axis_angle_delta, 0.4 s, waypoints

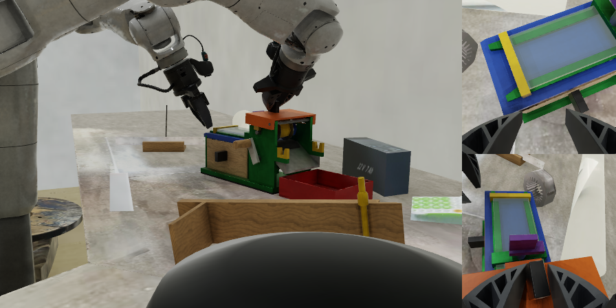R 562 -57 185, 6 75 -66, 98 9 20, 19. L 445 88 135, 46 -3 -89, -8 -100 0, 49. Camera 49 -1060 294, 37 91 -19, 93 -37 0

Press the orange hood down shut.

right position: -0.1 0.5 -0.7; rotation: 0.75 0.31 0.59 0.9; gripper: 1.2
left gripper: 5.0
